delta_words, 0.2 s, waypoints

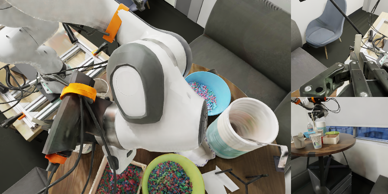R -216 419 138, -88 45 14, 14 -3 99, 10. Camera 651, 1 89 45, 100 -1 0

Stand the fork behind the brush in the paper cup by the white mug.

R left 3 down 40 away 8 cw 1 close 10
